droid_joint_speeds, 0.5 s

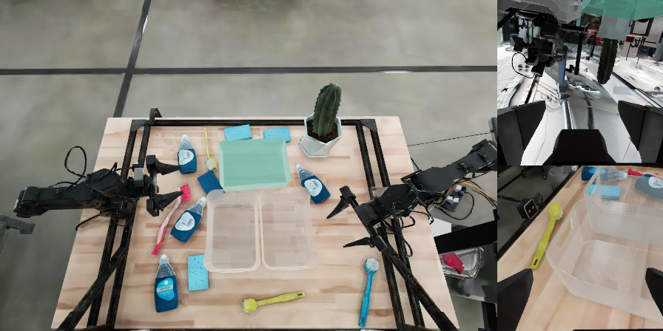R joints 24 32 25 -25 0 5, -105 -230 181, -35 78 -52, 92 38 -7, 80. L joints 2 1 1 -1 -9 -7, 37 223 201, 19 -98 2, 97 19 -13, 80. Camera -255 13 928, 42 1 -91, 0 -100 -1

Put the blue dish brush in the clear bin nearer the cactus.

[0.64, 1.38, 0.98, -0.78, -0.01, 0.45, 0.27, 0.00, 0.00, 0.00, 0.00, 0.00, 0.00, 0.00]
